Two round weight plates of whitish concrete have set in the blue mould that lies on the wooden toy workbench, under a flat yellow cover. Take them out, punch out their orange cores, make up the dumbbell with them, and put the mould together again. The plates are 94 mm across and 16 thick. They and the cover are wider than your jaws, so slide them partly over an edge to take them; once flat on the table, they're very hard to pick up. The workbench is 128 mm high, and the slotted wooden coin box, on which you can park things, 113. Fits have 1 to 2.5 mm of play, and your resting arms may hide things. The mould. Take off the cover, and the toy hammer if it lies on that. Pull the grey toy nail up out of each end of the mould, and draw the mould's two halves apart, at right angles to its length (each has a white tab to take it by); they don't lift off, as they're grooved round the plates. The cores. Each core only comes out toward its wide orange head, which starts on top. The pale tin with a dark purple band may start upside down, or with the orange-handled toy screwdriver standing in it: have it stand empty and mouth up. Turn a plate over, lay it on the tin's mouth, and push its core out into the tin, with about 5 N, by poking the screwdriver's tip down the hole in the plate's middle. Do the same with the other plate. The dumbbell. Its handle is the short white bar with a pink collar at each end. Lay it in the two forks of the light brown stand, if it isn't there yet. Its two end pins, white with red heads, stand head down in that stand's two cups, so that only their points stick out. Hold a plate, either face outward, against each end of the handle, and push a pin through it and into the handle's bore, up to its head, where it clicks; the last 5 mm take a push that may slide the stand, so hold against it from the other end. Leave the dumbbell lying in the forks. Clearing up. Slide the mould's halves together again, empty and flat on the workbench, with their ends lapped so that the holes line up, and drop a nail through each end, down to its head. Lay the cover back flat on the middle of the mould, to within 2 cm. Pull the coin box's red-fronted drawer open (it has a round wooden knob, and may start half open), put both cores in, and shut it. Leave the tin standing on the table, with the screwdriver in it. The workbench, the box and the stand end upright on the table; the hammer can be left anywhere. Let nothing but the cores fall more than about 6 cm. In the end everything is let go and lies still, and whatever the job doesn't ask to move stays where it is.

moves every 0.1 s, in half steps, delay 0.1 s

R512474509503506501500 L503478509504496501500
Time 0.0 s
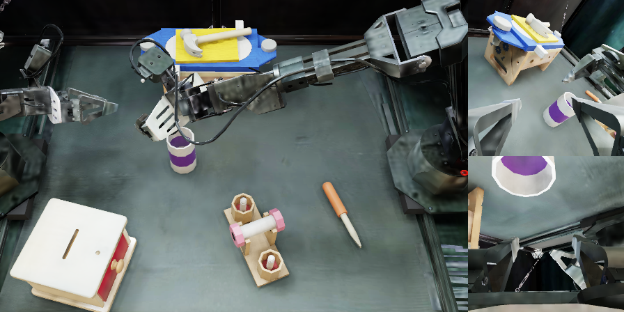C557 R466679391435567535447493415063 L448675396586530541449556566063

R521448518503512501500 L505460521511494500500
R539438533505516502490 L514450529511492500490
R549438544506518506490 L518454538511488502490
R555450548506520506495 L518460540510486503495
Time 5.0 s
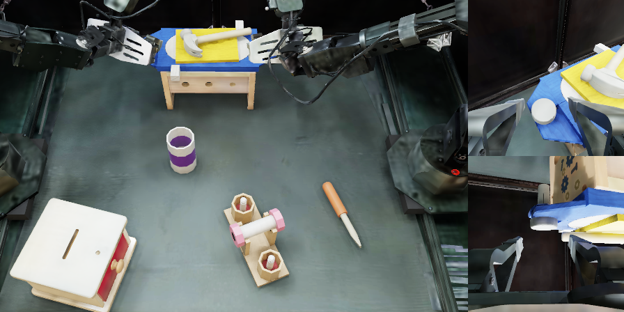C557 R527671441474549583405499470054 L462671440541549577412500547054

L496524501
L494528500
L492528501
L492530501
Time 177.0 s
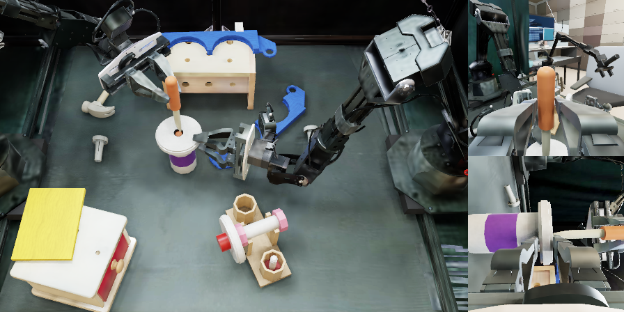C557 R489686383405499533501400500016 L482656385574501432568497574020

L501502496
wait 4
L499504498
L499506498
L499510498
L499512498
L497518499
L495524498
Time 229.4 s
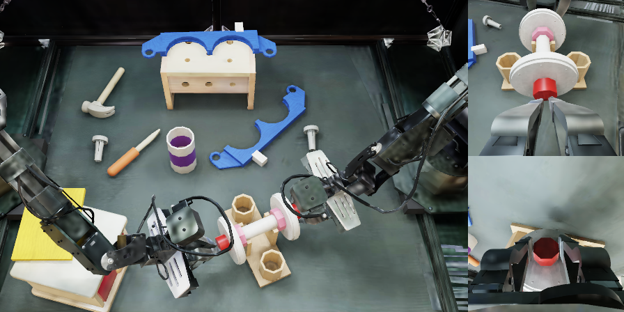C557 R539698349446584498542525413029 L503697329575557533459500591005

R497496492496500501490 L503498514
R499498496497500499490 L500498511
R501500496 L498500505500498500500
R501500497 L496498501
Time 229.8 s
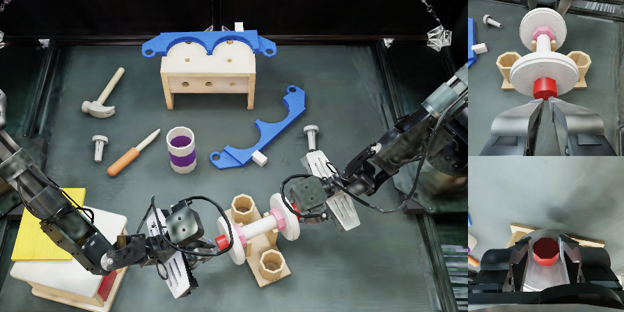C557 R539698349446584497542524413029 L503697330575557534459500591005

hold
L498500505
L499498503
L499500504
L497500503
L497500503
hold
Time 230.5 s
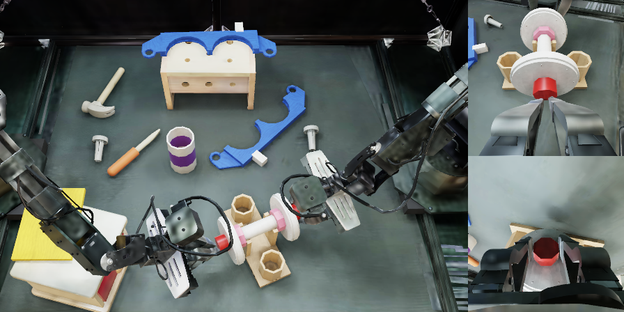C557 R539698348446584497542524412029 L502697330575557534459500591005

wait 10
L503496501
hold
hold
hold
hold
hold
hold
hold
R501500502502500499514
R501502502502502499514
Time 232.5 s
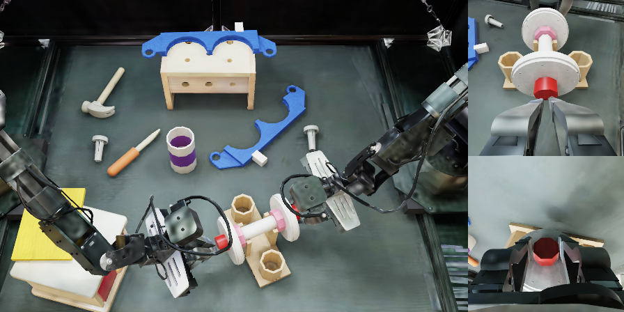C557 R539698348446584496542523412032 L502697330575557534458500591005

R501500502502502499509
hold
hold
hold
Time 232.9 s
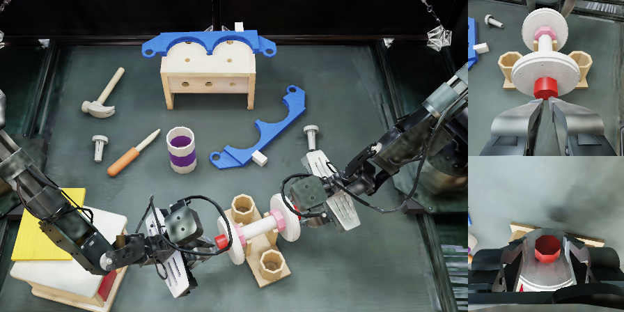C557 R539698348446584497542524412041 L502697330575557534458500591005

L485488493494508500500
L469474485487516500500
L467472478478524499500
L469484473473530501500
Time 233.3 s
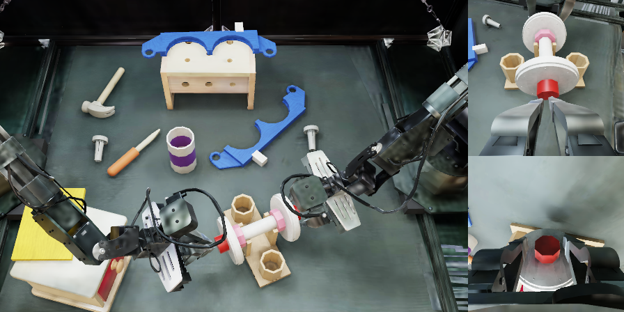C557 R539698348446584497541524412041 L499693329577559525465507593005

L471492476470534504500
L472496480469534509500
L469498477468532511540
L466500476469530515540
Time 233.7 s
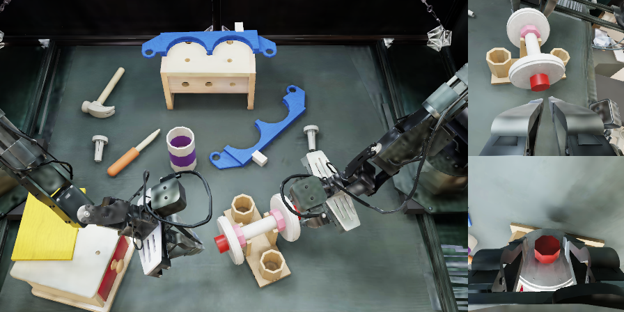C557 R539698348446584497542524412041 L495690327578563498482525595019

L464504475471530519528
L464506475469530521509
L462510471467526516500
L474510475475514509500
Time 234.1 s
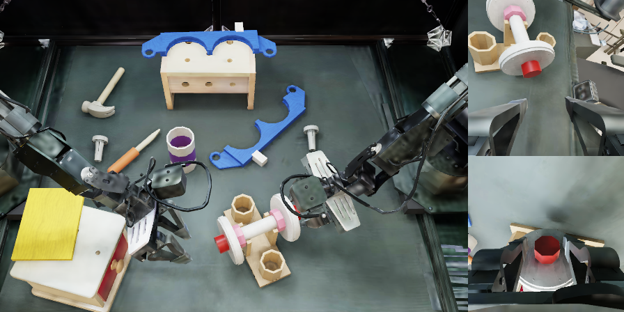C557 R539698348446584497542524412041 L490689325569567474494540591047

L485510480487508507500
L490512484497504503500
L493512486
L492510488
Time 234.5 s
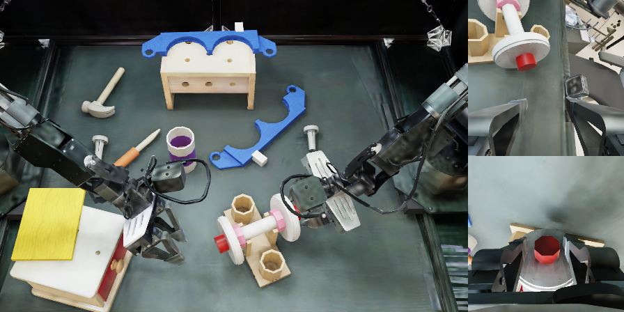C557 R539698348446584497542524412041 L489689324568567470495545589047

L493510486
L493510487
L494510489
L497508491
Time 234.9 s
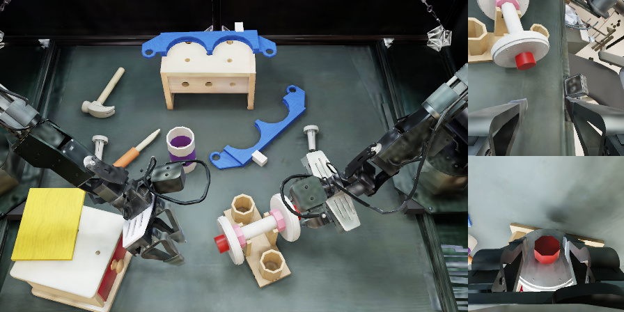C557 R539698348446584497542524412041 L488689323568567469496545589047

L496508495
L499506498
L501504502
hold
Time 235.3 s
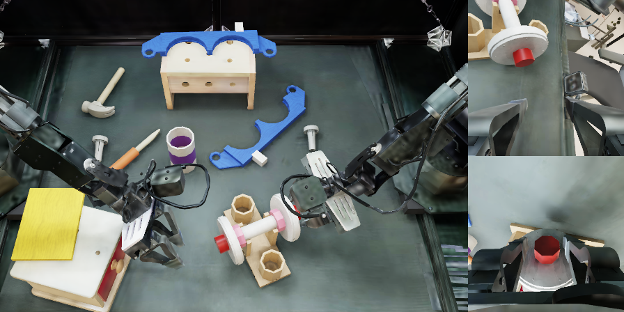C557 R539698348446584497542524412041 L488690323567567469496545589047

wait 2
L493498498494510502500
L485496495489520504500
L480496497487524511500
L478496504493526517500
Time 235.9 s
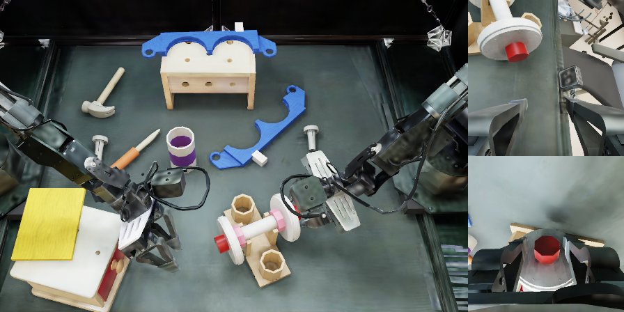C557 R539698348446584497542524412041 L486691321561568459501551586047

R523494517501500497500 L475492502503528520500
R548486534502500495500 L483484500507528521500
R533492558504504488500 L490482501510524518500
R506502576505508483500 L492484503512520517500
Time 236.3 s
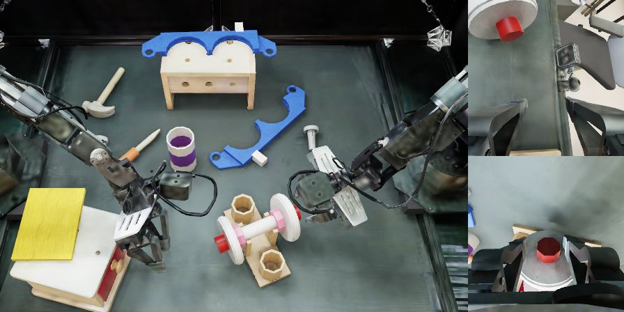C557 R543695352448585498545525414041 L480691320542577451507551586047

R490510580504514482500 L496488501512514515500
R473508573505514483500 L497492503514512514500
R464510566505510483500 L498492501515510514500
R456512568506510481500 L496494499516512516500
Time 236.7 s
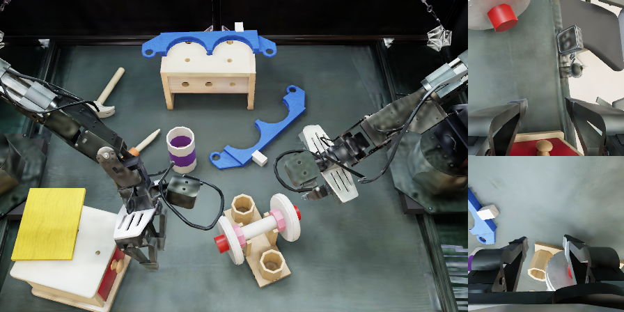C557 R539697365458590504544525414041 L477691321529585455509544589047

R472508546520470485500 L494494496519514519500
R486504522534426488500 L489496493523514524500
R497500503542398492500 L488494491526514525500
R498500501542394492500 L485496493528514526500
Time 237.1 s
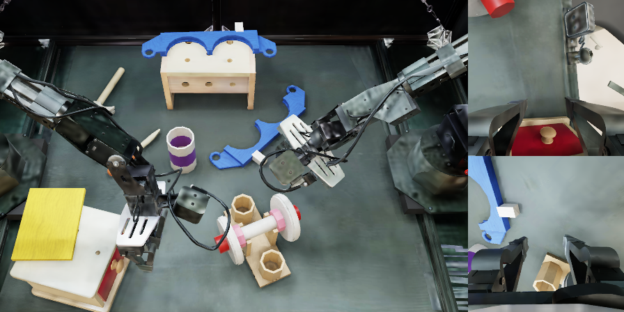C557 R536698371463593508574535443041 L474693321511593466511533594047

R500500500542394492500 L485498495528512524500
R502500499542394492500 L487500494528512526500
R504502499542392492500 L487502494526510527500
R504502499542392492500 L487502492525510529500
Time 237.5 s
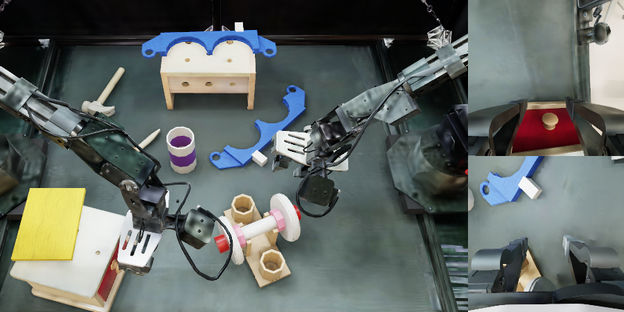C557 R534698371462592508592536516041 L469695321490598483514518597047

R506502500544392491500 L485502493523510530500
R511504500544394491500 L485502493521508531500
R494510525529436486500 L489502493518506528500
R477518548515478482500 L491502493515506524500
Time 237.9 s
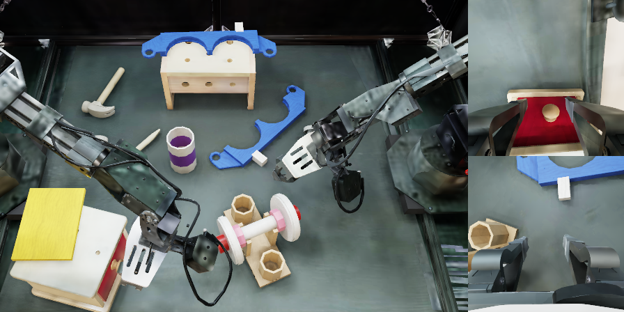C557 R534698371463592508563519575041 L465697320469595498519508598047

R462520568510504480500 L491498493514506523500
R461526569508508480500 L494498494514504521500
R467526556507508483500 L493498492511504519500
R476526547505506485500 L497496492510502516500
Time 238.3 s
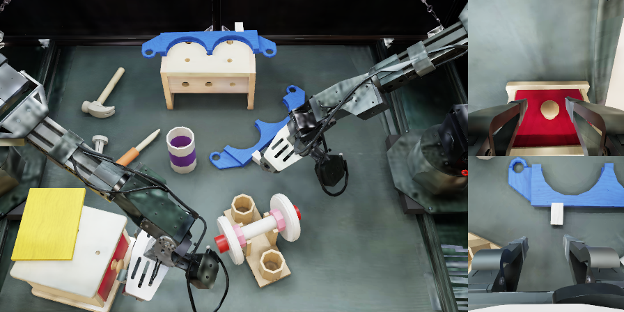C557 R527702382474595514566508575041 L463699320455589508522503597047

R481522536505504490500 L497494492507502513500
R487514528504504492500 L502492493505500507500
R494518519502502495500 L496496495
R498518513 L490496497
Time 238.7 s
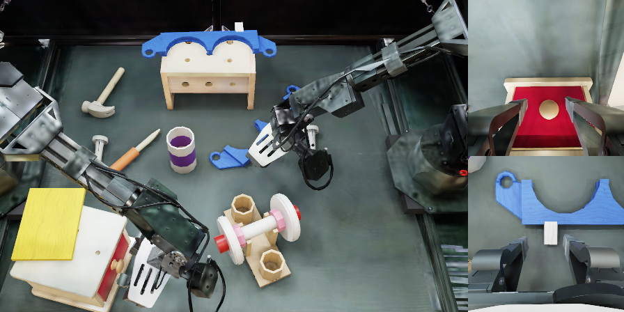C557 R524705386479596516568503573041 L462700320448585512524501597047

R501520508 L489498498
R501518508 L485498499
R503518508501502497500 L487492498
R505518507 L487488500
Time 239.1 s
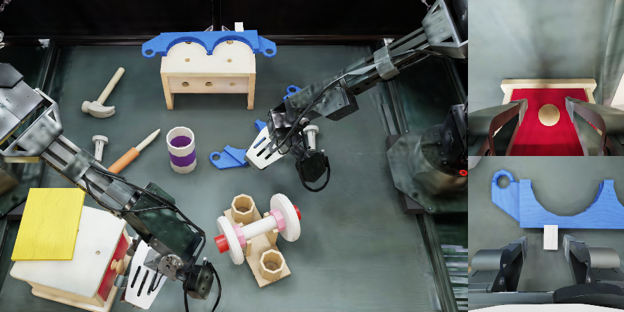C557 R523709387479596516567502574041 L459703321447584513524500597047

R503516508 L489486500498498494500
R503510508 L495484498498498494500
R503504508 L499482496498498494500
R505500507 L501480496498498494500
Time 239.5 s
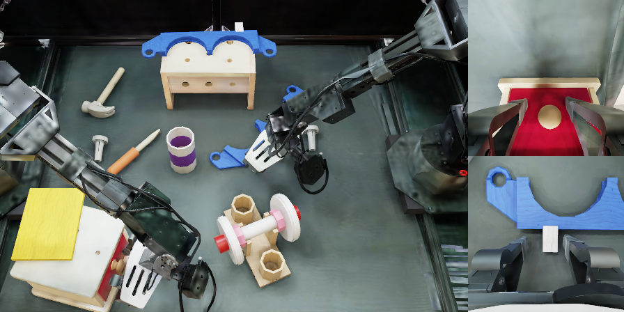C557 R523711387480597517567501574041 L457704321447584513524500597047

R505500507 L502478495498498494500
R505500507 L502480495498498494500
R505500507 L501480496
R504500505 L501484496
R505500502 L501492496
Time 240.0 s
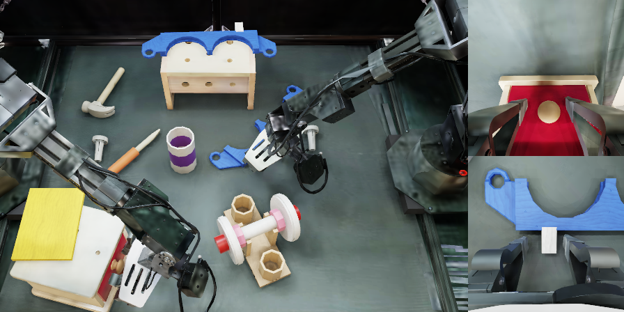C557 R523711387480597517568501573041 L458702321449585512524501597047

L499496498
hold
hold
hold
hold
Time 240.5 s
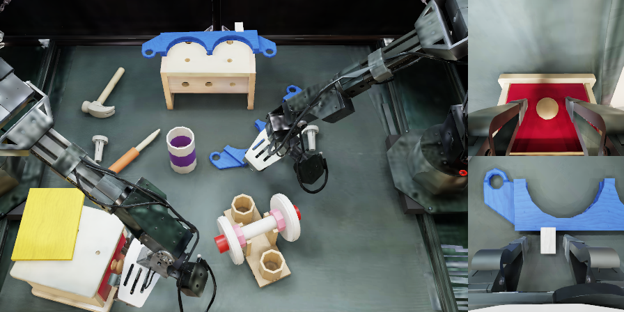C557 R524711388480597517568501573041 L457701321449585512523501597047

hold
hold
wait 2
L501500502500500500464
L500500500500500500464
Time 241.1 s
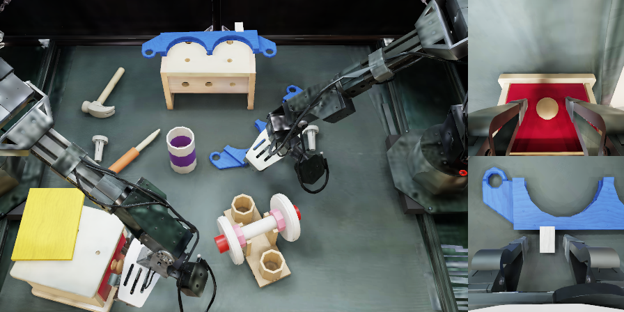C557 R524711388480597517568501573041 L457701321449585512523501597034

L501500502502500499478
L503500501500500500488
L502500499500500500488
L500500500500500500488
L526500495
L551498488
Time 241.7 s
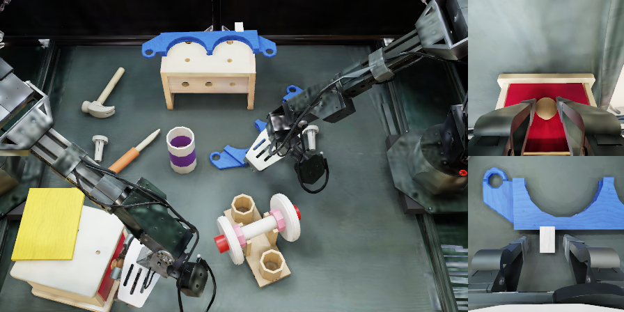C557 R524711388480597517568501573041 L458701320449585512523501597024

L569500484
L573502485
L570504488
L561504491
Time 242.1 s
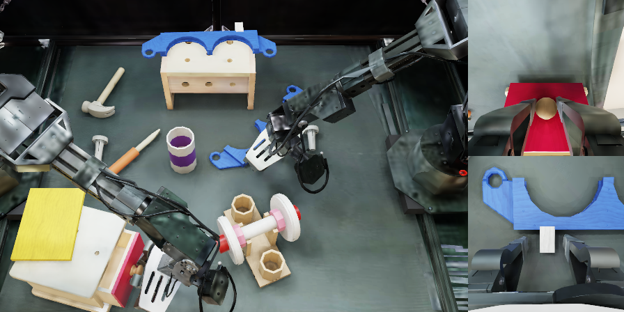C557 R524711388480597517568501573041 L469701317449585512524500597024

L552504492
L535504496
L529504498
L529504498
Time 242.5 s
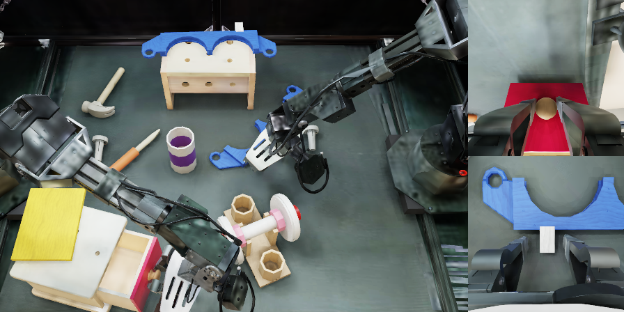C557 R524711388480597517568501573041 L475701316449585512524500597024

L529504498
L525504500
L525504500
L526502501
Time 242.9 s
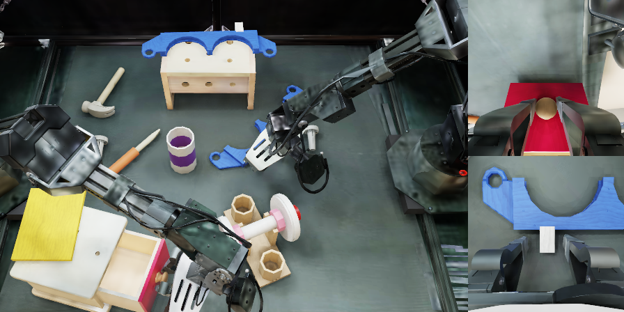C557 R524711388480597517568501573041 L479701315449585513524500597024

L524504502
L520504502
L514504504
L510502503
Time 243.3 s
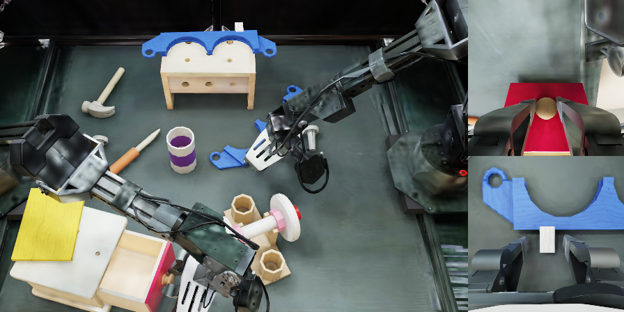C557 R524711388480597517568501573041 L481701314449585513524500597024

L510504503
L510502505
L508504506
L506502504
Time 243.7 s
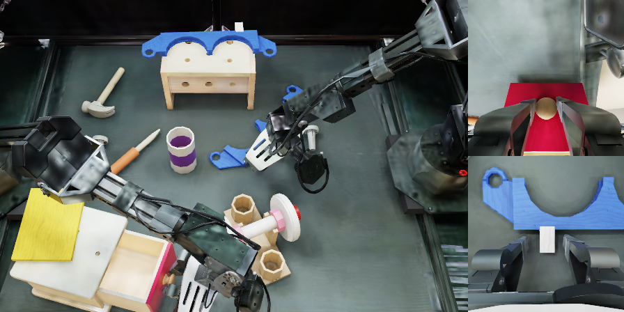C557 R524711388480597517568501573041 L481701314449585512524500597024

L505500502
hold
hold
hold
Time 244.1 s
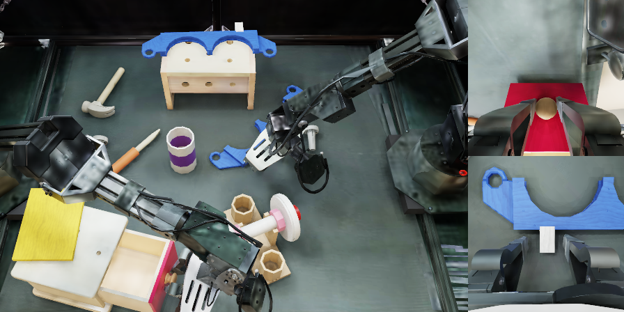C557 R524711388480597517568501573041 L482701315449585512523500597024

hold
R498500501500500500460 L500500500499502498516
R500500500499500498460 L500500500500502500516
R500500500500500500473 L498500501500500500512
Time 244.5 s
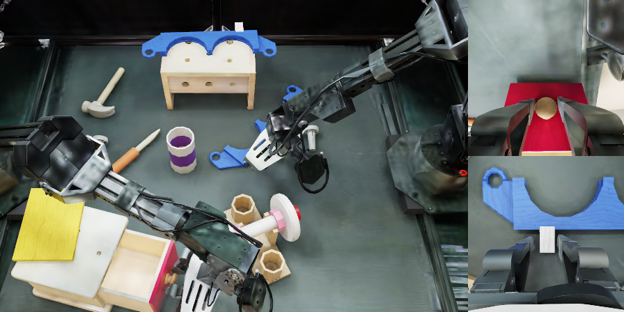C557 R524711388480597517568501573017 L482701314449585512523500597037

R498500501500500500483
R498500501500500500483
R498500501500500500483
hold
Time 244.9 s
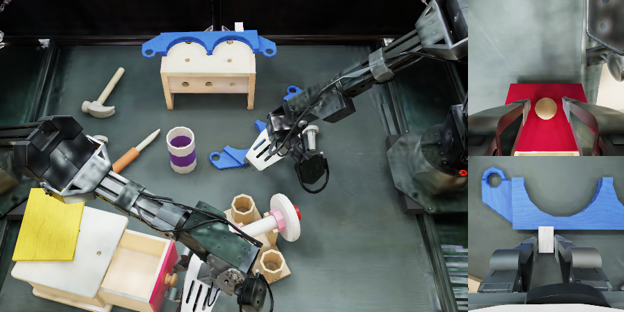C557 R524711388480597517568501573017 L482701315449585512523500597039

hold
hold
L524482496497502497500
L550464491492502490500
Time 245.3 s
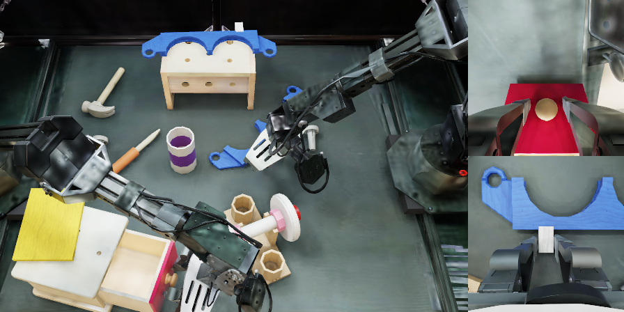C557 R524711388480597517568501573017 L483700314450586512523501597039

L539450508490502489510
L514444529488500489510
L502440531488500489506
L488436538490500489500
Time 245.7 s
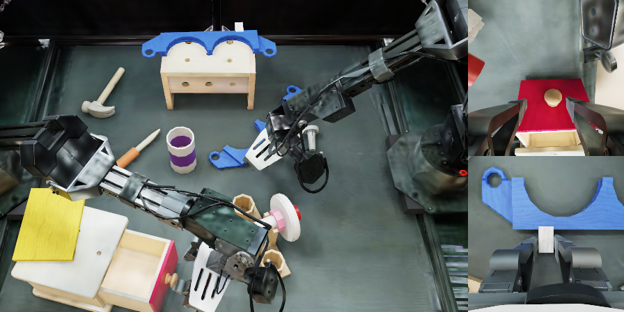C557 R524711388480597517568501573017 L487692318455589507525505597049

L470448549492500494500
L463450553492500494500
L460462561492498494500
L457474564492496494500
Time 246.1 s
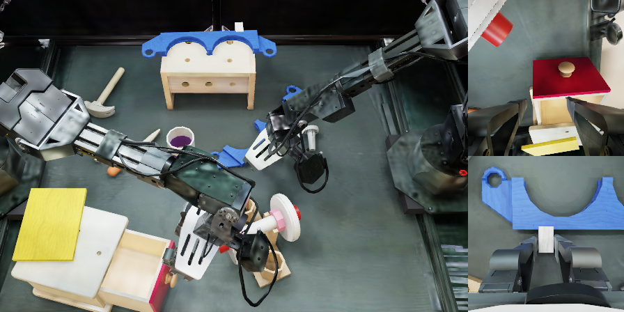C557 R524711388480597517568501573017 L481683327457590502525509596049

L455480566492496494500
L455488566491494493500
L454494567493494492500
L453498565493494492500
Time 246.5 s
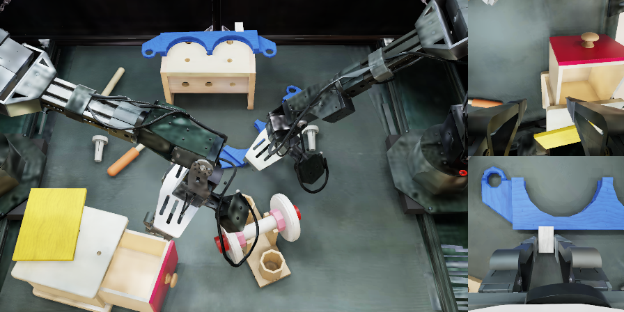C557 R524711388480597517568501573017 L473680339461592497523513596049

L453502565492494490500
L454504569494492489500
L454506569493490487500
L470508542509454497500
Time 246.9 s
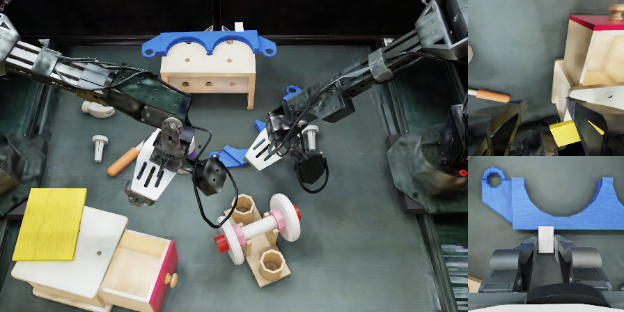C557 R524711388480597517568501573017 L465679351468594491520516597049

L487508517524418507500
L496508499530400513500
L499508496532398514500
R500470500500504500490 L499508498532398514500
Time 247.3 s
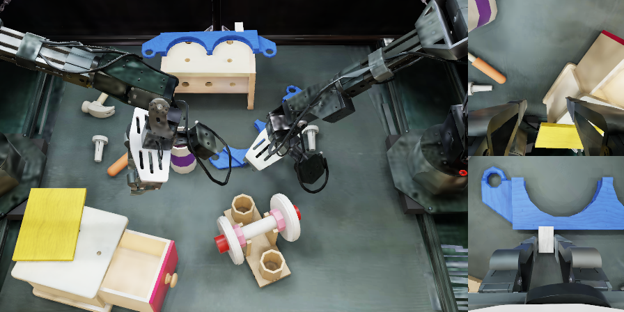C557 R524711388480597517568501573017 L463679353470595490463498593049

R496440501500506500490 L500508500532398514500
R496446501 L501508502520434510500
R486440503500510500490 L501508502518442509500
R477432508500518500490 L500508500522432509500
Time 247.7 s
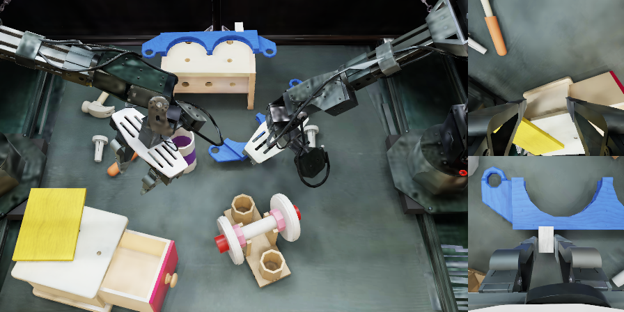C557 R523703388482597518571500571017 L464679353470595490424483562049

R475428509499518503490 L498508501522432509500
R472428512499520503490 L481510526511456500500
R467424516499522503490 L467510550502476493500
R465420516500524500490 L458510568497482486500
